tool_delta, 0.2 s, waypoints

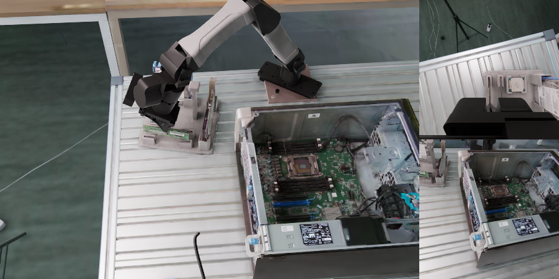R -122 1041 806, -39 92 7, 17 -1 98, 0. Camera 1119, 0 80 59, 100 0 0

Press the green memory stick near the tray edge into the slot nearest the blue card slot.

R501500498500500498499
